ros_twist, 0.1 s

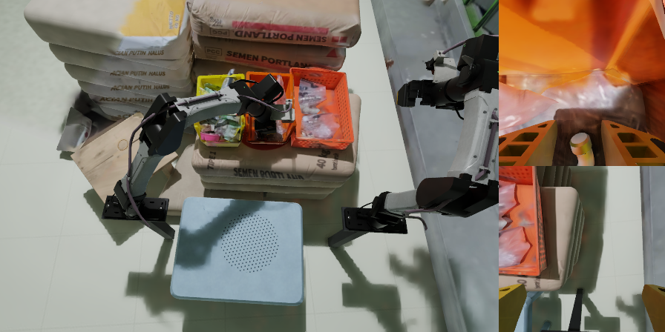R 273 -442 295, 44 3 -90, 1 -100 -2, 94. L 314 -51 71, 17 -45 -88, -98 -4 -17, 34. Camera -237 22 954, 40 0 -92, 5 -100 2

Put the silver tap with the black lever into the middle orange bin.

right_twist: {linear: {x: 0.000, y: 0.000, z: 0.000}, angular: {x: 0.00, y: 0.00, z: 0.00}}
right_gripper: {position: 0.094}
left_twist: {linear: {x: 0.003, y: -0.004, z: 0.079}, angular: {x: -0.02, y: -0.01, z: 0.00}}
left_gripper: {position: 0.035}
